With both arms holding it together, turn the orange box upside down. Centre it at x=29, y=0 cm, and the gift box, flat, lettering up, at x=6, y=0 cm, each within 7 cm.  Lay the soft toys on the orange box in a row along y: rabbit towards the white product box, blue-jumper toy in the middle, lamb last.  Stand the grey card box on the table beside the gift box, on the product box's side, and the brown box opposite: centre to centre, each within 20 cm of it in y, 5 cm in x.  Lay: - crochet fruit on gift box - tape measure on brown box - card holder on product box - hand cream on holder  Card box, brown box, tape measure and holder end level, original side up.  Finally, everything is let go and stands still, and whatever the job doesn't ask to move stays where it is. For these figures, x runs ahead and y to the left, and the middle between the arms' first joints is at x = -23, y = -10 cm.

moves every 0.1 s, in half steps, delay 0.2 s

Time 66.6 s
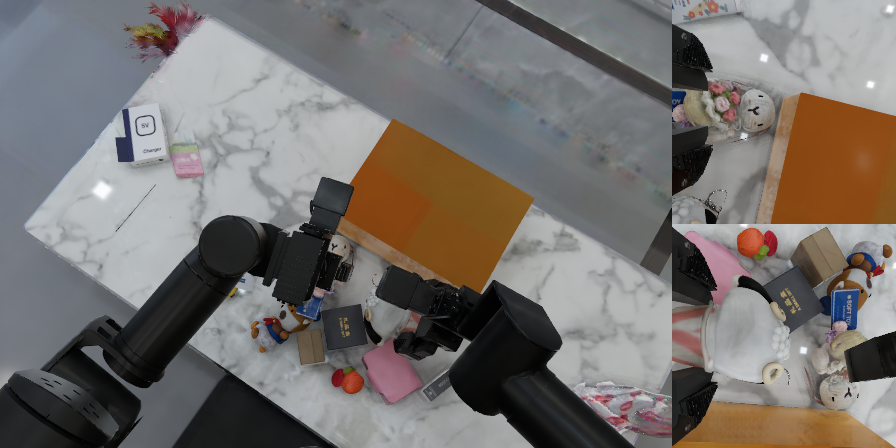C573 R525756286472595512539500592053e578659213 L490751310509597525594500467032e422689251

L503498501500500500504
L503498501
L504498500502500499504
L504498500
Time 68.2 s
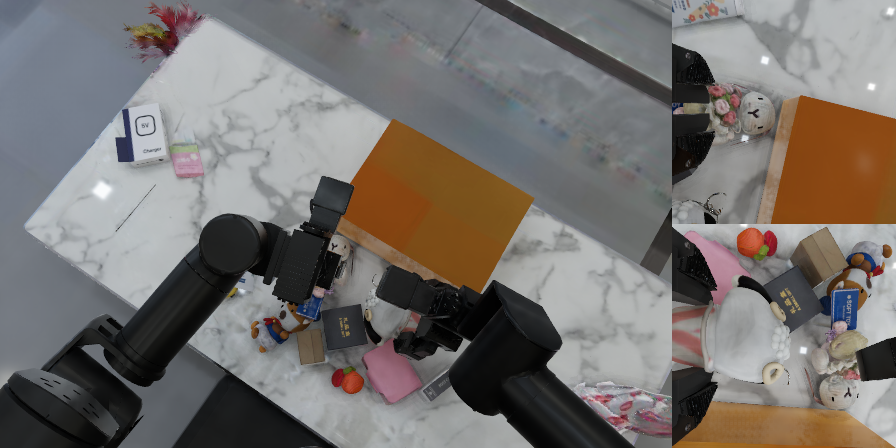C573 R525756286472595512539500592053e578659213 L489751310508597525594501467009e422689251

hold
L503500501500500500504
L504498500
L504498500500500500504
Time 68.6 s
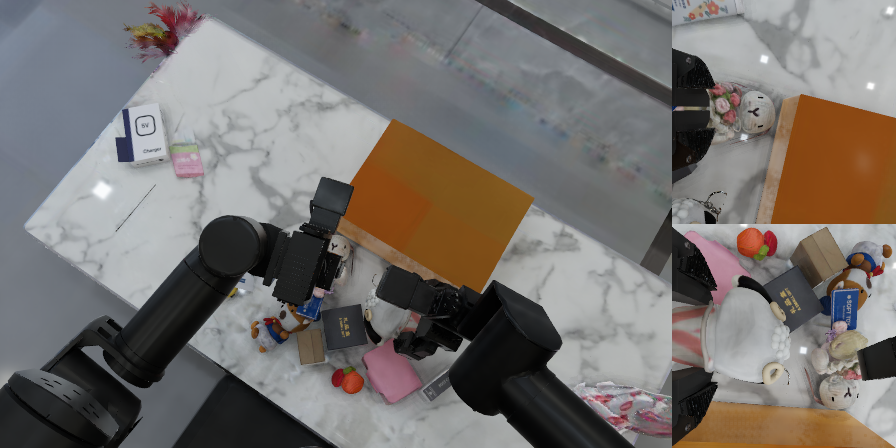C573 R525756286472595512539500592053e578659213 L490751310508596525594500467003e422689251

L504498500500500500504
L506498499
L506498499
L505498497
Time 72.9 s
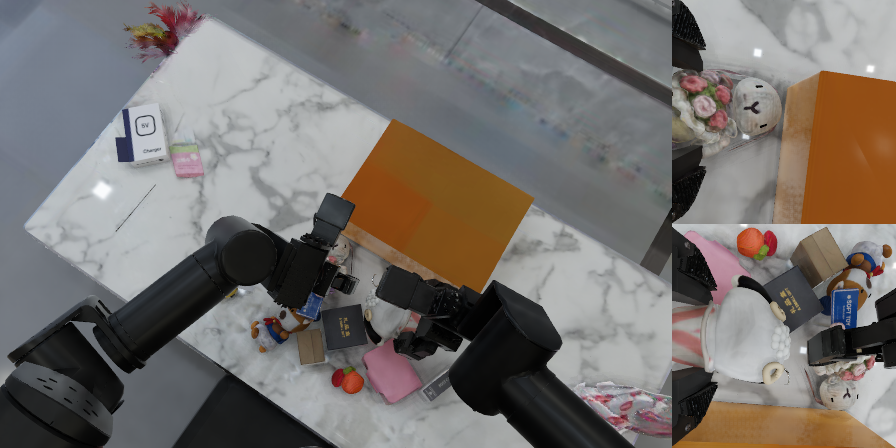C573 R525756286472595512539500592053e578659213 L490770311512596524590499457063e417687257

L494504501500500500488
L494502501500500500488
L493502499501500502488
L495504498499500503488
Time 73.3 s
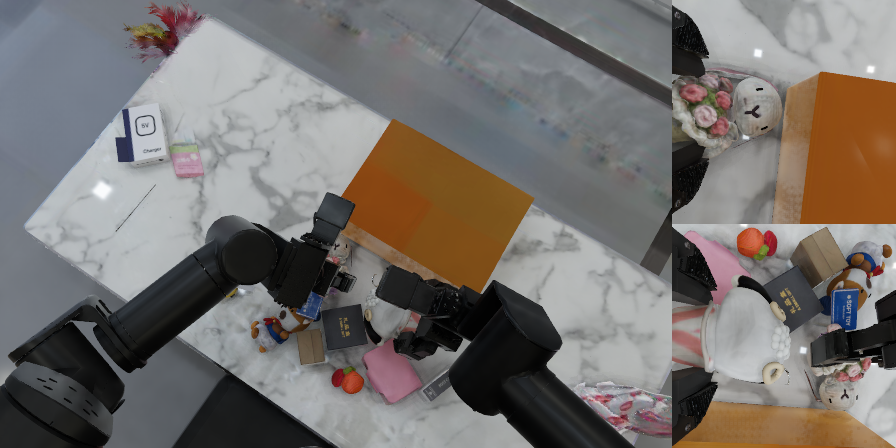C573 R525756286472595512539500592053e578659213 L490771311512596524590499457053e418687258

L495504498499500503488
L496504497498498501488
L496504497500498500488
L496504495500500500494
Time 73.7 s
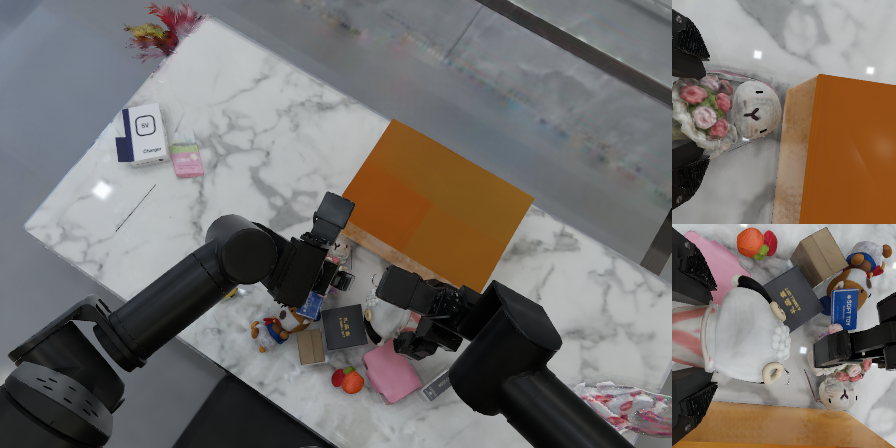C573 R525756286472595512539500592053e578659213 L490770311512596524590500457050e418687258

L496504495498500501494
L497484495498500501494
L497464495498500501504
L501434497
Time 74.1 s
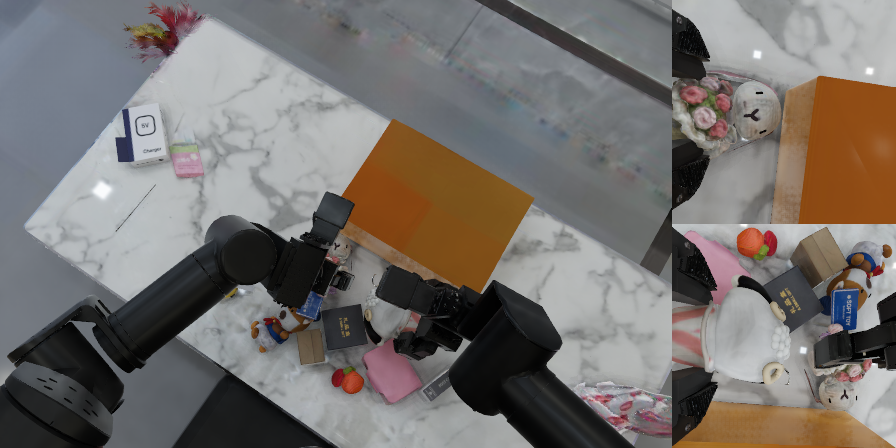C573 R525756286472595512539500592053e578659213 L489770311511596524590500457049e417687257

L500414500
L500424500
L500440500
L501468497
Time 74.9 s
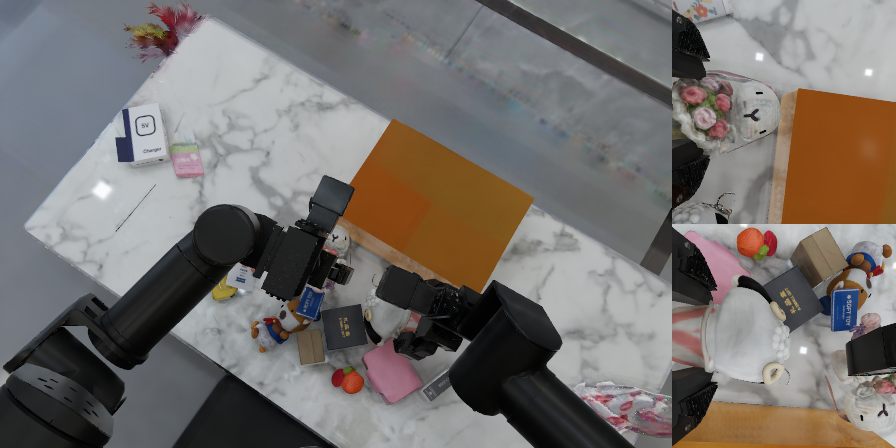C573 R525756286472595512539500592053e578659213 L489751310511597523590500457049e417687257

R506472508504520505500
R510458511508530507500
R510450513510536506500
R508448512509536509500 Le487494510
R507448514510536511500 Le485492511
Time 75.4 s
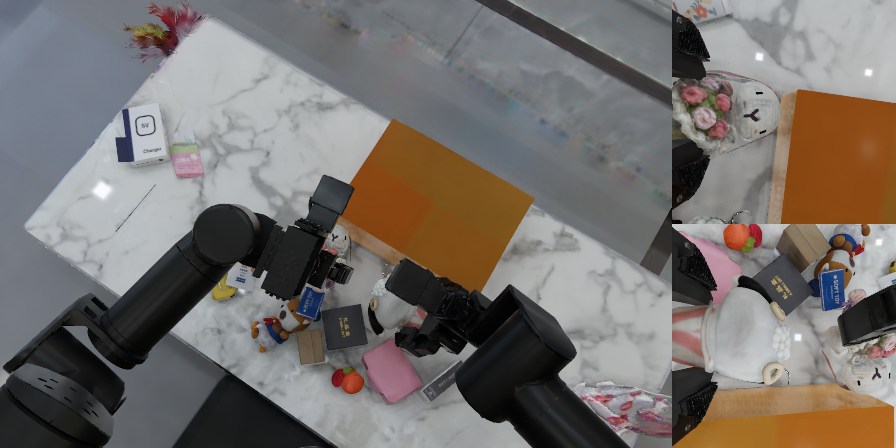C573 R527749288472594521554498584053e580661208 L489751310511597523590500457049e417687257

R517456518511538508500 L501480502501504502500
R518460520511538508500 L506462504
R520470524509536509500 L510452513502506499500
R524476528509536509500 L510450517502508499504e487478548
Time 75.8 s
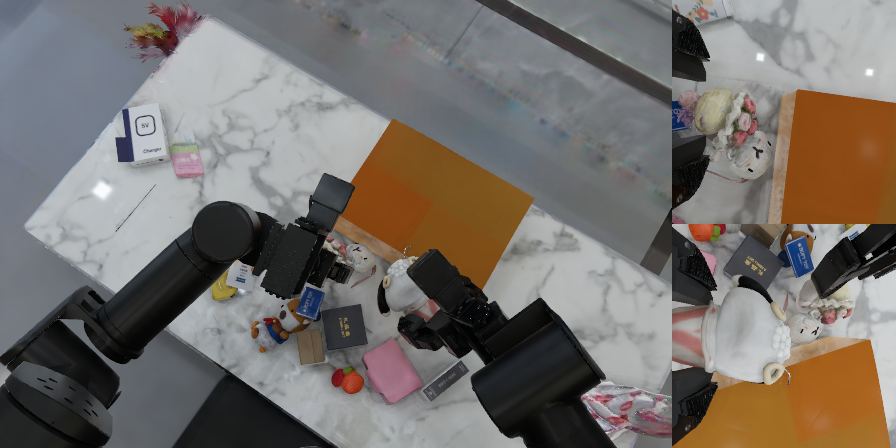C573 R530740291475590535575495566053e578667201 L489749310511597523590500457048e416686260

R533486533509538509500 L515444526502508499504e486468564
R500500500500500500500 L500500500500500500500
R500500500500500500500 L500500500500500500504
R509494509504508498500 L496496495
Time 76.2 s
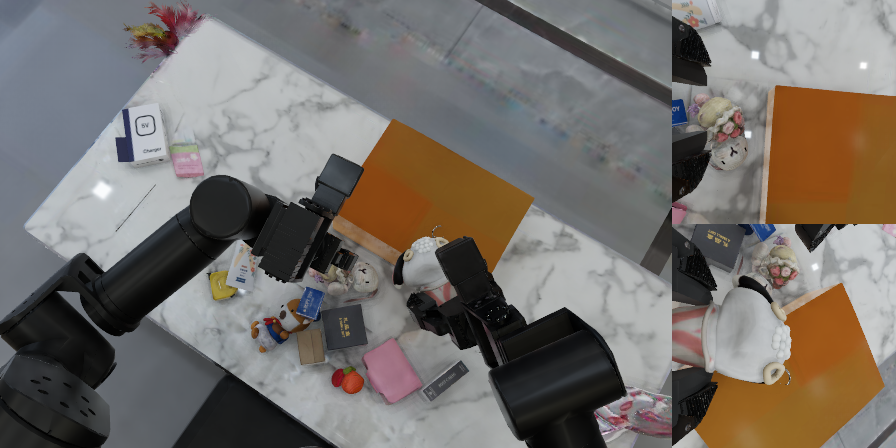C573 R535736297479587545588496548053e572674197 L491740314514596523588499453041e415682267

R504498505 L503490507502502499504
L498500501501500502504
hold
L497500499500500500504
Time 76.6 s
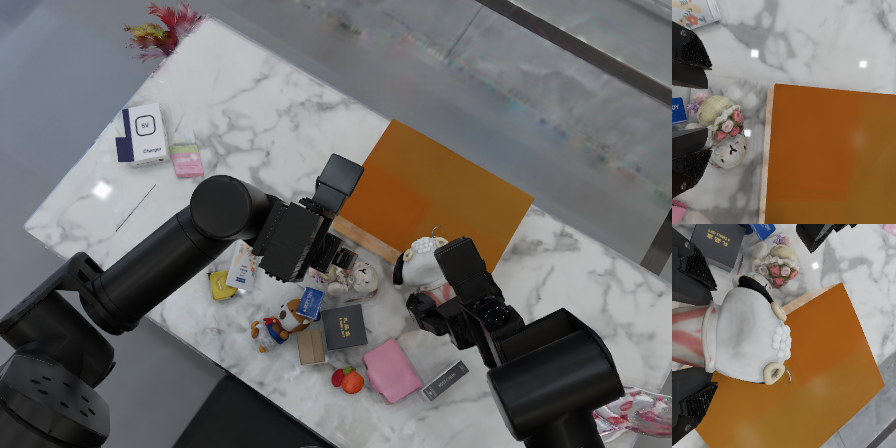C573 R535735297481586546588495546053e571675197 L492739313514596523588499453035e415682267

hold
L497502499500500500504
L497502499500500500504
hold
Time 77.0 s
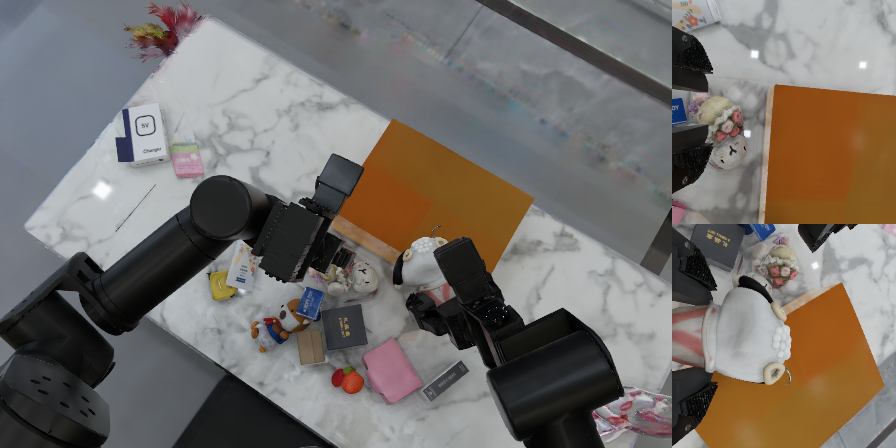C573 R535735297481586546588495546053e571675197 L492739313514596523588499453029e415682267

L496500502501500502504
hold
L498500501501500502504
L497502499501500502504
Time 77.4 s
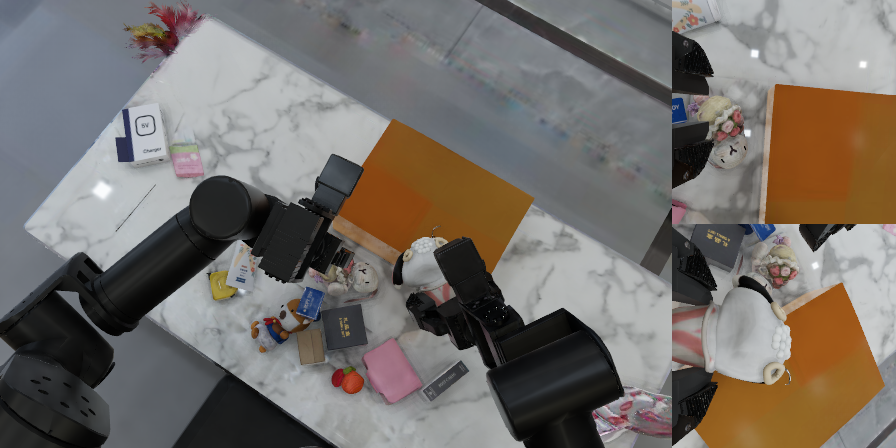C573 R535735297481586546588495546053e571675197 L492739313514596523588499453023e415682267

hold
L497502499498500501504
hold
L497500499501500502504
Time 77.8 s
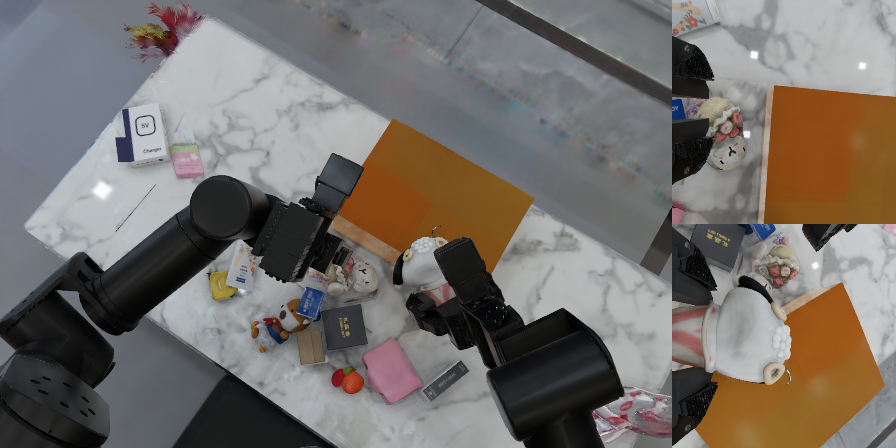C573 R535735297481586546588495546053e571675197 L491739313513596523588499453018e415682267

L497500499501500502504
hold
L499502498500500500504
hold
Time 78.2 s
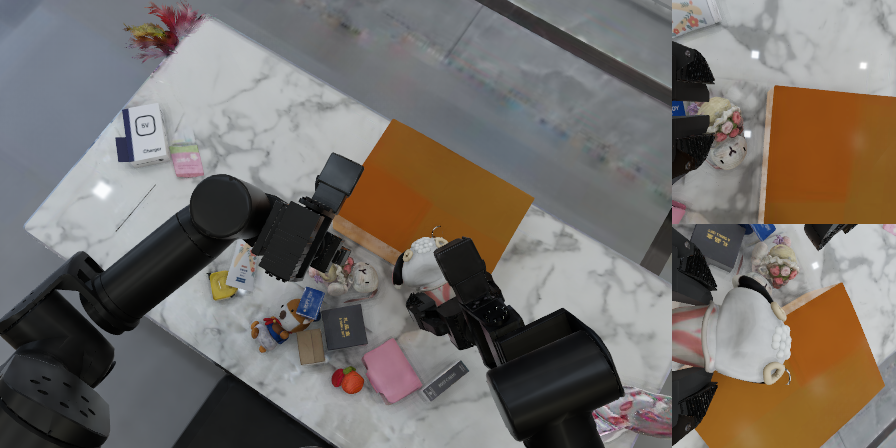C573 R535735297481587546588495546053e571675197 L491739313513596523588499453012e415682267

L497502499500500500504
L497502499501500502504
hold
L497502499501500502504
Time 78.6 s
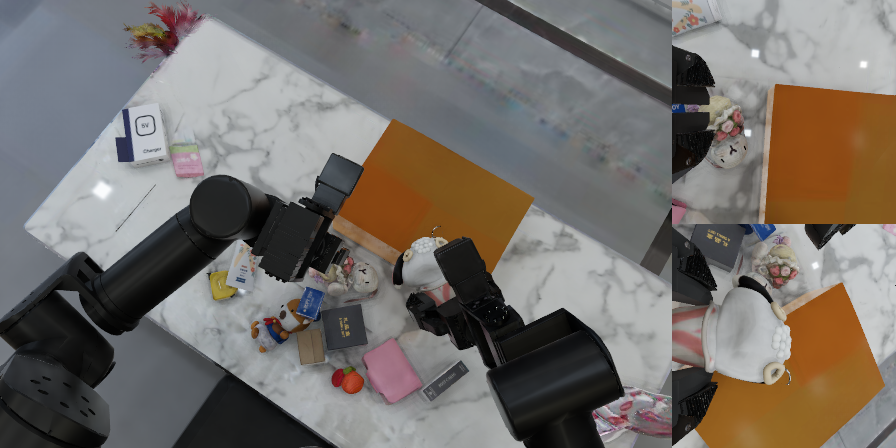C573 R535735297481587546588495546053e571675197 L492739313514596522588499453006e415682267

hold
L500500500500502500504
L500500500500502500504
hold
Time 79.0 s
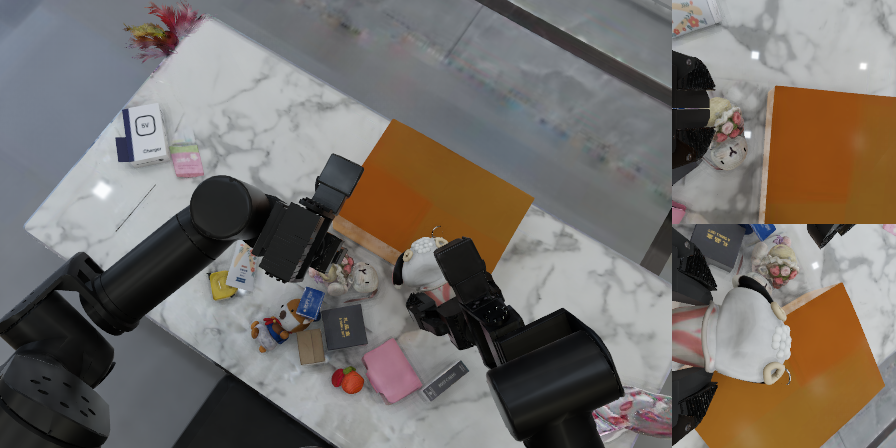C573 R535735297481587546588495546053e571675197 L491739313513596523588499453000e415682267

hold
hold
R509500509499510503518 L499506498500506500540
R517500516497520504518 L501510497498512501540
R524498522495530503514 L500512500499516503540e483478535
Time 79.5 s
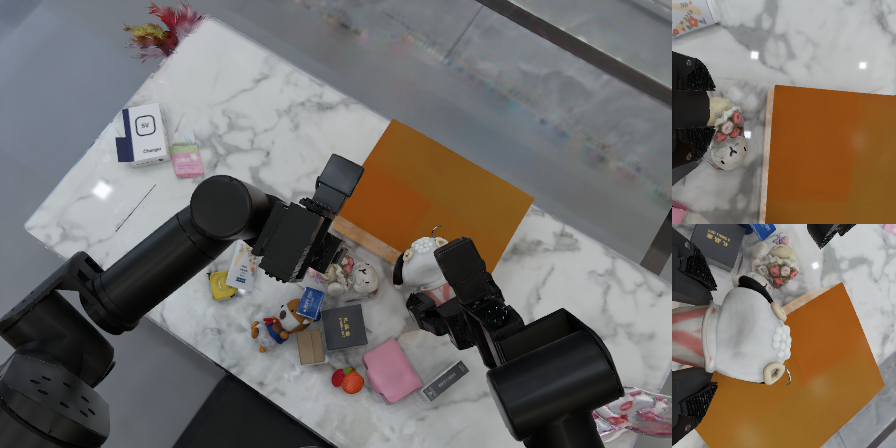C573 R535735298481587546589495545054e570675198 L491739313514596523588499452004e414682268

R527500525495534503506 L502512499501520502540e481472540
R528500527495536504500e448514527 L497514499502522504540
R529502524494538505500e461504530 L499516498499524503535
R532502525494538505500 L502516499499524503522
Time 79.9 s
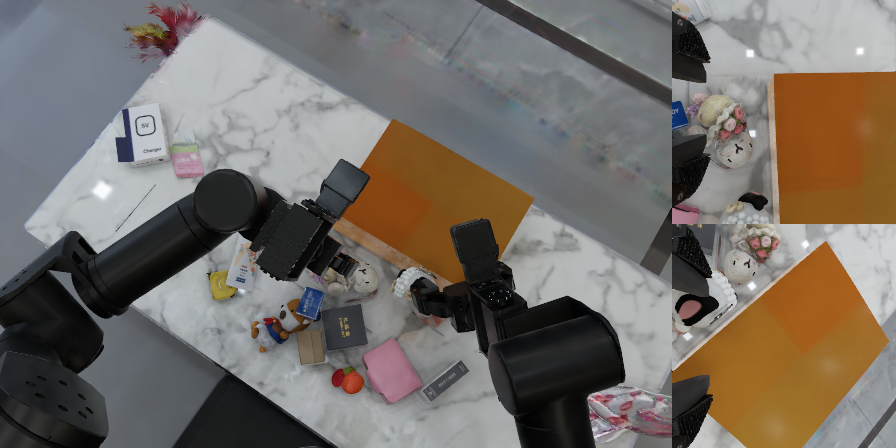C573 R540735303490588547597497525070e561679202 L492742312516597520581499441054e412678273

R534502526495538504500 L501516502501524502511e494474534
R533500528495538503500 L502516499501524502500e493470537
R528504527492538506500 L495514503502524504500
R534506530489536505500 L501516497499524503500
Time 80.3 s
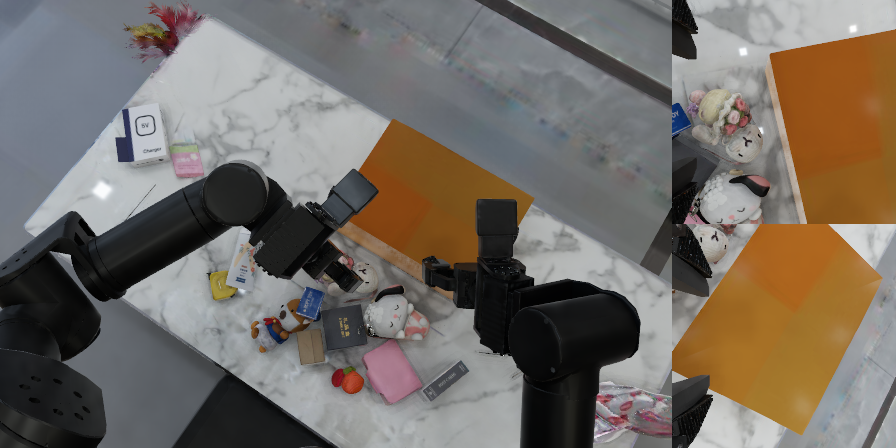C573 R547735308502589545600499498070e554679209 L493746311518597516569499428083e412675278

R553506537487538502500 L500516500502524504500
R543510535487536502500 L503514501502524504500e499470536
R534514526487532502500 L502514499499524503500e496464539
R519512513492518502500 L496508506501514502500
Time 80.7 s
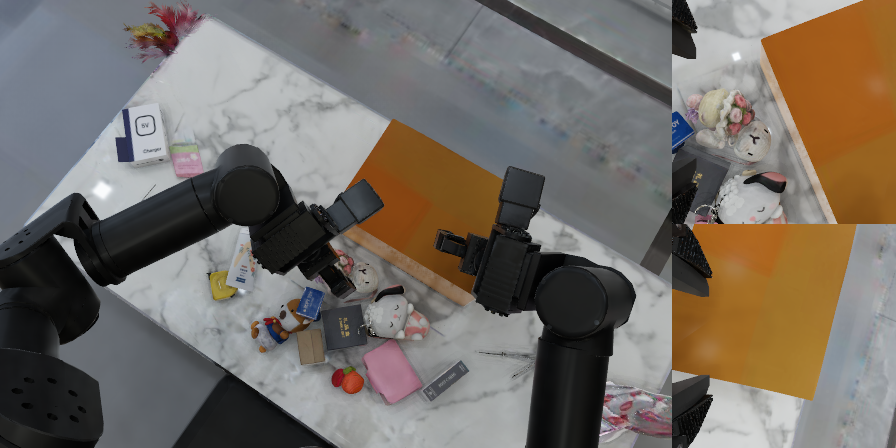C573 R554736314509592537595502470070e554673217 L493749310519597512555500416083e413672283

R512516506494514501500 L497508504501514502500
R504520503494516501500e509482514 L501510497501518502500
R505516502495512498500 L502508499503514501500e500476522
R507514501 L502506499501508502500e498474523
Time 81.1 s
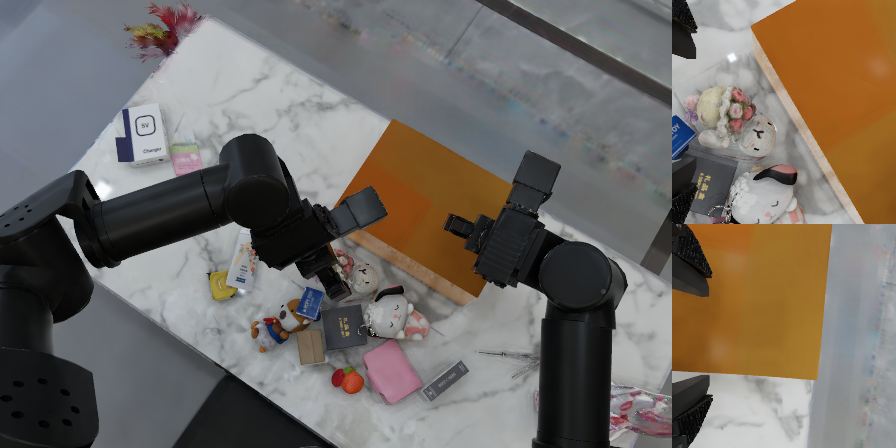C573 R556740317512595530590503456070e556668223 L493751310520598509544500410083e413667288

R501512502 L496504502501508502500
R499512503e516490501 L500504500500508500500
R501512502e521488501 L499504503500508500500
R511512499 L502504499500506500500
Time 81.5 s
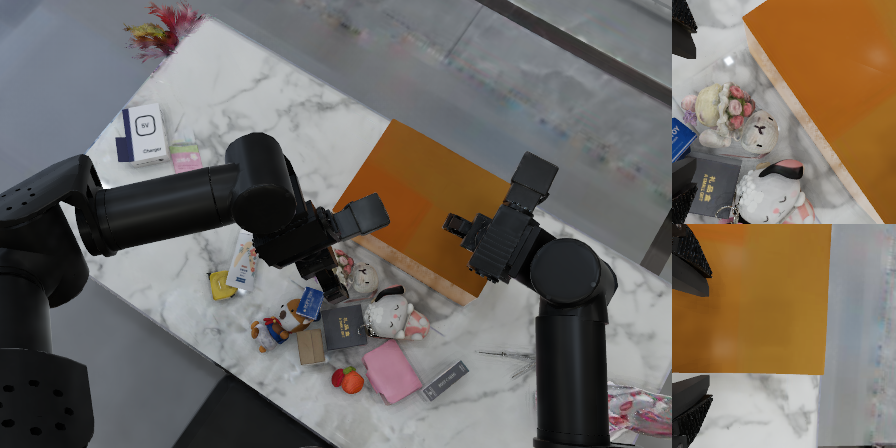C573 R557743317513595527588502452070e557666224 L493753310520598508537500407083e413663291

R504506500 L500504500501508502500
L501506497500510500500e505482515
R502496504 L503502501500506500500e502484514
R502496504e512492501 L497500504
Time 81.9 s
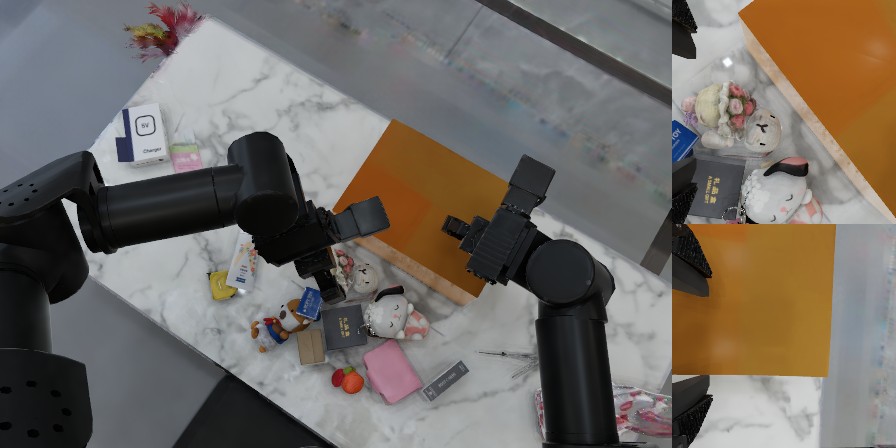C573 R557745317514595527588501452070e559665224 L493754310520598507532500405083e413662292

Re512492501
R507500501
hold
hold
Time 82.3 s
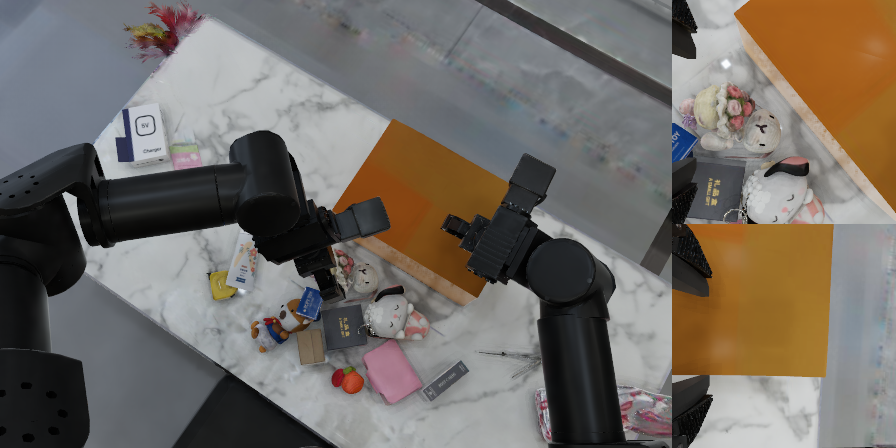C573 R557745317514595527588501452070e560664224 L493754310520598507531501405083e414660294

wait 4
R497470495
R496440491
R489412485
R482400475
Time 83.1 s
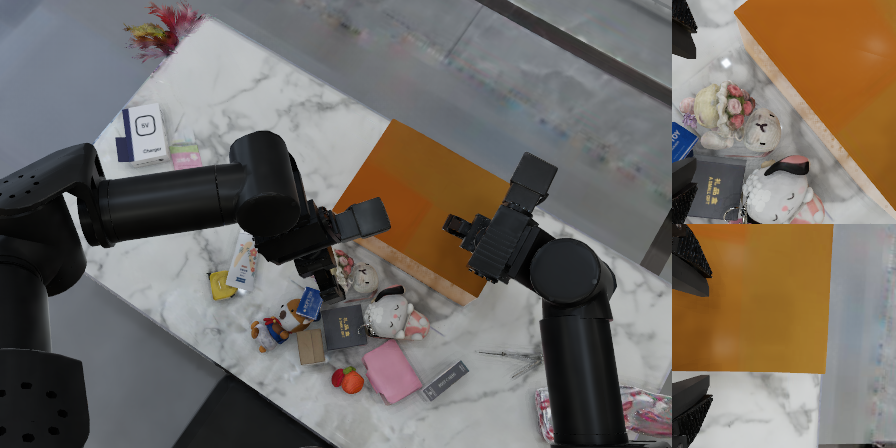C573 R557741316515595527588500452070e561664223 L493754310520598507531500405083e414660294

R478436477504482503500e537492480
R479476479504466503500e550476485
R490500469499462494500
R476502472499460498500
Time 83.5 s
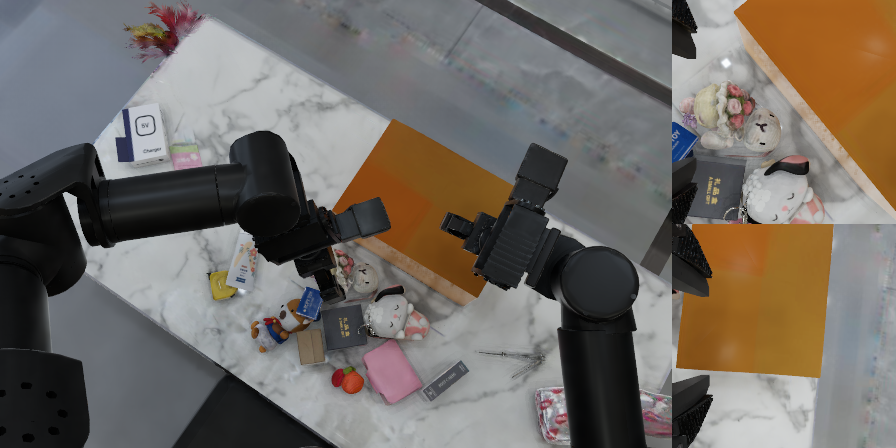C573 R553726312510595529591503460070e566665219 L493754310520598507531500405083e414660294

R474508468500460500500
R480508467501462497500e535482486
R475512465499462498500e534478488
R477512466501460497500
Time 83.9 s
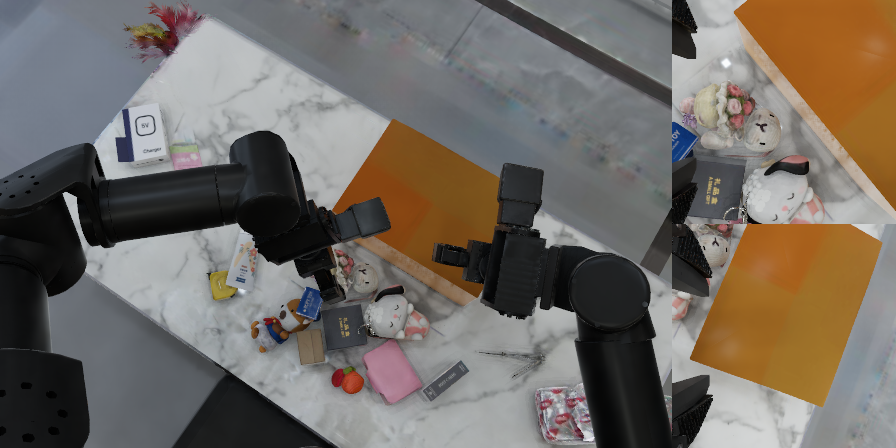C573 R549727305502595531599502487070e572662217 L493754310520598507531500405083e414660294

R478516468501460497500
R478518468499462498500
R477518471500462500508e529468495
R478520473500462500508e534462497
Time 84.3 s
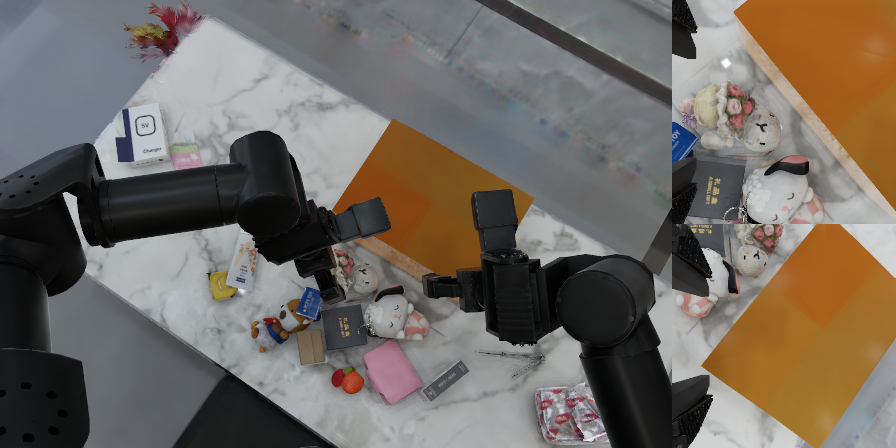C573 R544730299494595530599501515070e578658215 L493754310520598507531500405083e414660294

R485524474500460496506
R481528474499460498500
R484530475500462500500
R484532476500462500500
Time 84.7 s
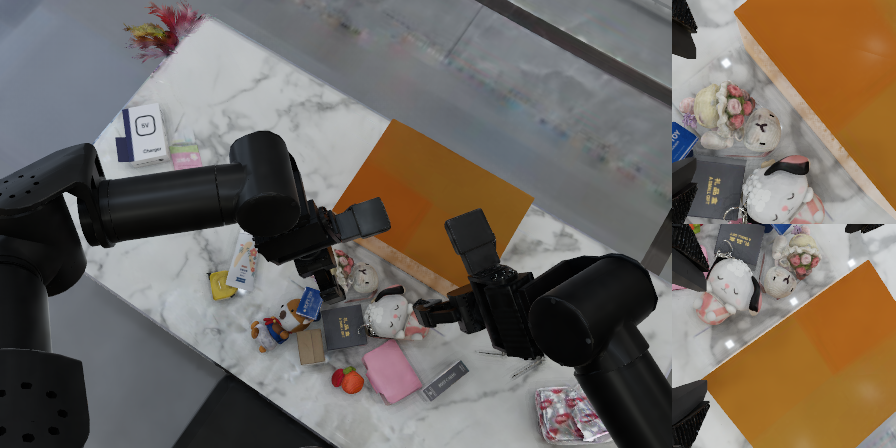C573 R539735294486595528591501542077e582652214 L493754310520598507531500405083e414660294

R484536475499460498500
R486538476499460498500
R488538475499462498500
R490536478499466498500
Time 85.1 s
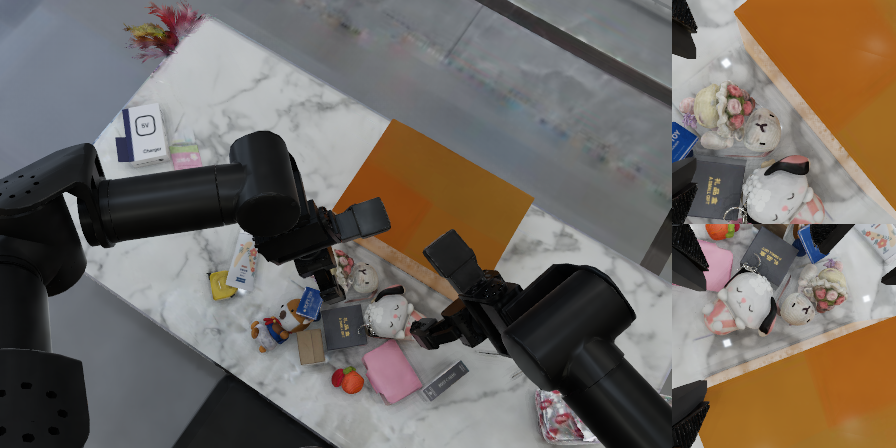C573 R536742290478595523575501566078e585648214 L493754310520598507531500405083e414660294

R492524484499478498500
R495520489499482498500
R494518492500482500500
R495518489500484500500
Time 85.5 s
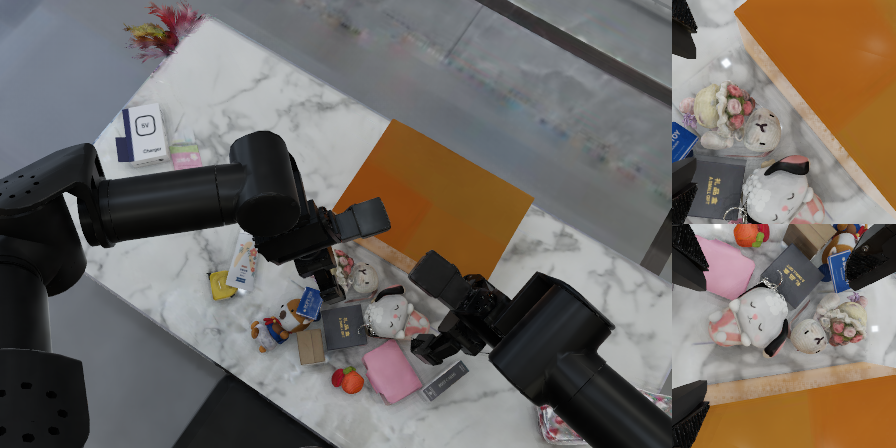C573 R534748286475595518559501580078e586645215 L493754310520598507531500405083e414660294

R496516491500486500500
R496510495500490500500
R496510495500490500500
R496512495500488500500
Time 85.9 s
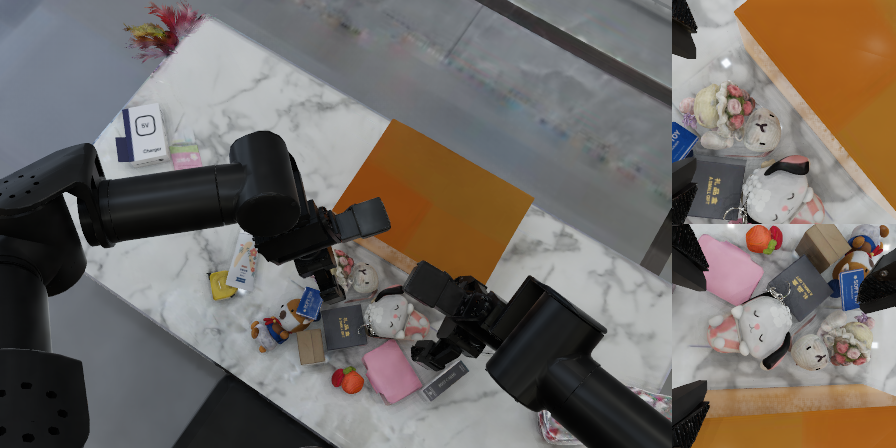C573 R533751284473595515550501586078e585645216 L493754310520598507531500405083e414660294

R497514493499488498500
R498508496499492498500
hold
hold
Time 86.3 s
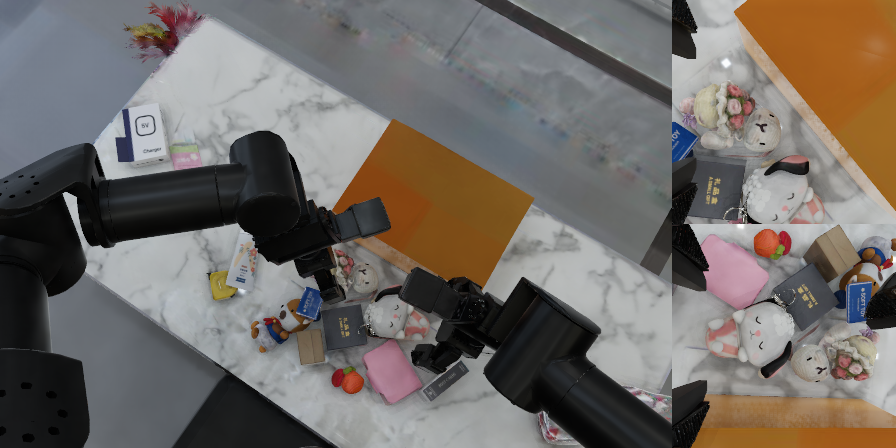C573 R532753283472595512543501590078e585645217 L493754310520598507531500405083e414660294

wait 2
R501526502500496500494
R504554503500492500494
R505574496498490501488
R503578496498490501489
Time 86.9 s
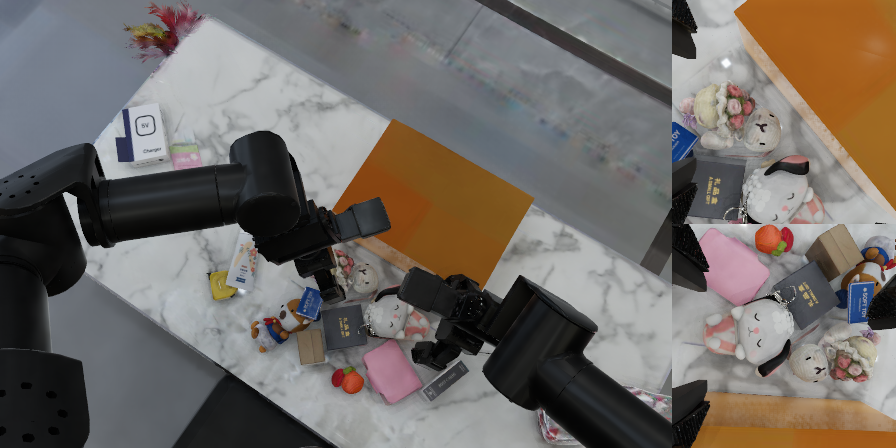C573 R532756285472595512540500592076e583646218 L493754310520598507531500405083e414660294

R503552496497494499492
R496544497
R490542502e474536497
R489536496e479534492
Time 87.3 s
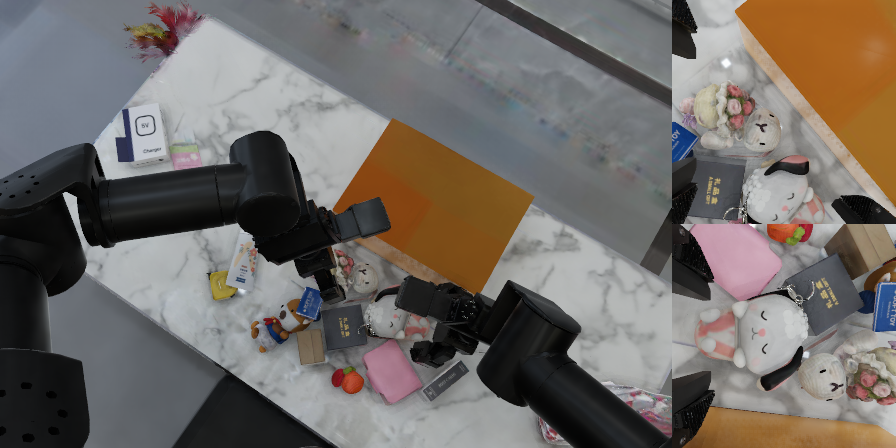C573 R532768285471595510535501594064e578652220 L493754310520598507531500405083e414660294

R489530496
R489526505
R489524501
R493520499
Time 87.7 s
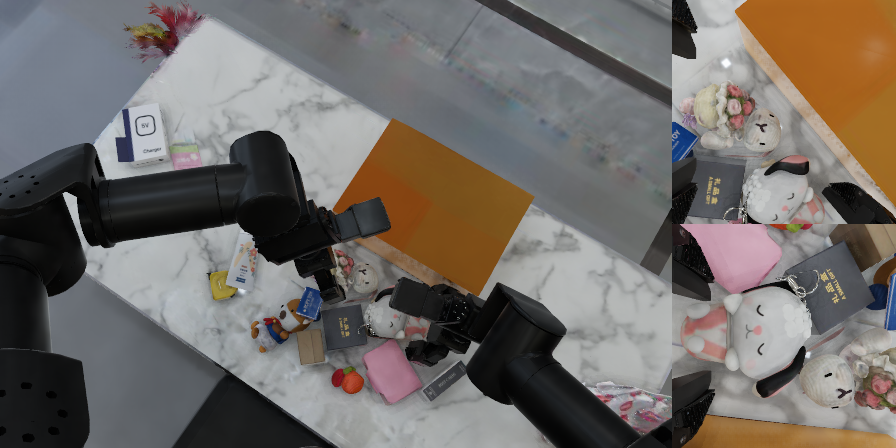C573 R531775286471595510534501594064e574657220 L493754310520598507531500405083e414660294

R496512497501500502494
R498506496501500502494
R501504497500502500488
R498502496500502500488
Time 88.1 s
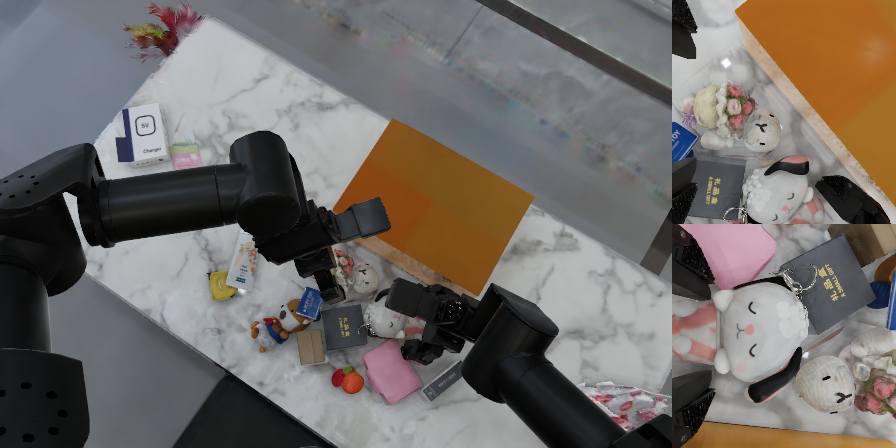C573 R530778286471595510534501594061e571659220 L493754310520598507531500405083e414660294

R498502496498500501488
R496502497498500501488
R497502499500500500488
R497500499500500500488
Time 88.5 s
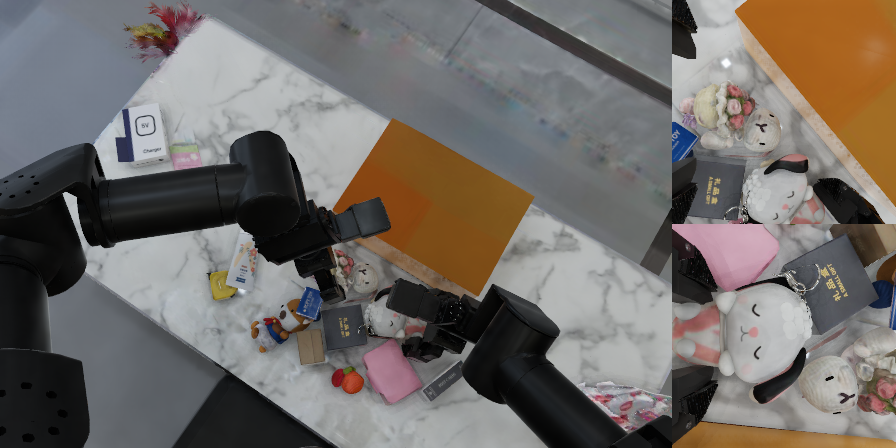C573 R530778286471595510535501594050e571659220 L493754310520598507531500405083e414660294

R497500499500500500488
R499502498500500500494
R499502498500500500494
R499488498500500500494
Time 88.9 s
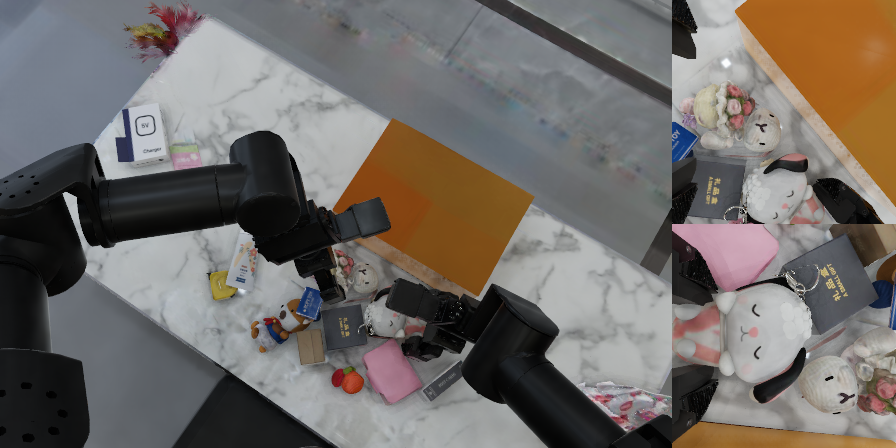C573 R530778286471595510534501594049e571659220 L493754310520598507531500405083e414660294

R499474498500500500504
R498478501
R497490504
hold
